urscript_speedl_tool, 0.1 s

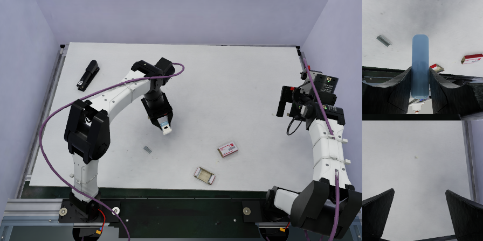R 397 771 477, 13 73 67, 98 0 -18, 94. L -52 838 460, 13 99 -3, 92 -12 38, 28. Camera 948, 1 87 49, 100 -1 0

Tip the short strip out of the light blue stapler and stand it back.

speedl(in_tool([0.000, 0.000, 0.000, 0.00, 0.00, 0.00]), a=5) # right
rq_move(0) # right
speedl(in_tool([-0.093, -0.026, 0.038, 0.06, -0.61, -0.25]), a=5) # left
rq_move(255) # left
